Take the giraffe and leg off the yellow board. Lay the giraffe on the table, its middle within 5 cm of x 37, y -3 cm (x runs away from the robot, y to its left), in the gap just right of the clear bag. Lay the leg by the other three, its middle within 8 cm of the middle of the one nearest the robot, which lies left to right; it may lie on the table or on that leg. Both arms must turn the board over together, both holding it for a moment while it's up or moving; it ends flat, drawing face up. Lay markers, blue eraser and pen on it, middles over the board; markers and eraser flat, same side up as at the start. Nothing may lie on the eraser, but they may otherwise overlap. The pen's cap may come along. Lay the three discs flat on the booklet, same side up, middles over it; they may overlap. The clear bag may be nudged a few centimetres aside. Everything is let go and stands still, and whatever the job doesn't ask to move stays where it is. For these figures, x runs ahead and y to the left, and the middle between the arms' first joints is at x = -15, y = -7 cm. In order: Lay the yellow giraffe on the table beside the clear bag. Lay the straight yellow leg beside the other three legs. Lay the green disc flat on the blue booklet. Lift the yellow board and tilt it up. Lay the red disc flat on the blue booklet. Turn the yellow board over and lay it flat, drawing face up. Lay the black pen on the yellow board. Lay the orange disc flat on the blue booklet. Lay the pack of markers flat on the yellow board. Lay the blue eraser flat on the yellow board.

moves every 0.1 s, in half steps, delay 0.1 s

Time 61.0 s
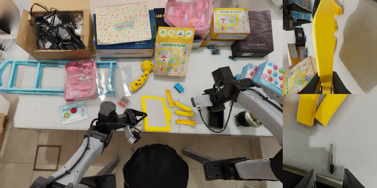C575 R579686284487599496478501598033 L506673268587542525465589472014

L476538526505484518490
L476536526505484518490
L476536526505484518490
L478532526505484516490
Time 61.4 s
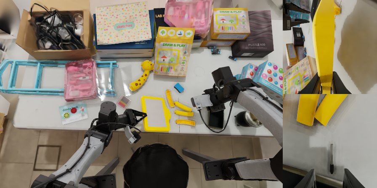C575 R579686284487599496478501598033 L505675268587543525464589471014

L482524523505486514490
L485516519505488510490
L489510513503492508490
L492506507500494504490
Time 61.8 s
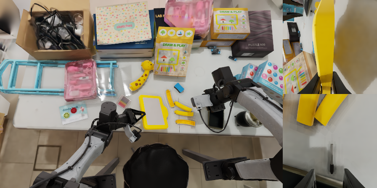C575 R579686284487599496478501598033 L504678270583546530461588472014

L494506504
L496506504
L496504502
L496504502
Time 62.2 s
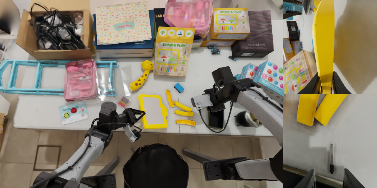C575 R579686284487599496478501598033 L504678271583547531460588473014

L498504500
L498504500
L498504500
L498504500
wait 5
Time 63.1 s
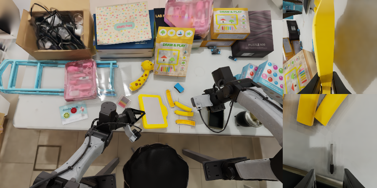C575 R579686284487599496478501598033 L504678271583547531461588472014

L498504500498500502532
L498504500498500502532
L500500498500502500523
L506488498504504496500
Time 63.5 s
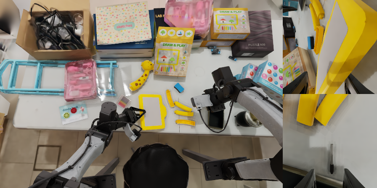C575 R579686284487599496478501598033 L503680271581550532459586469044

L506488498504506496500
L506488498504506496500
L506488500504506496500
L504514498498500500500
